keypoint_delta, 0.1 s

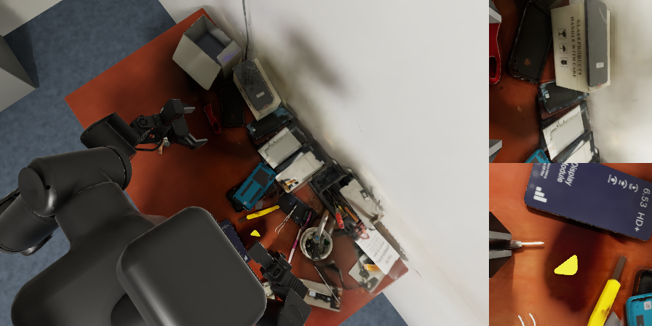R 76 1029 -151, -20 96 20, 70 0 71, 12. L -132 909 271, 75 61 26, 37 -6 -93, 107. Camera 1048, 0 99 16, 100 0 0

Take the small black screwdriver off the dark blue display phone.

R500501501491500491508500509
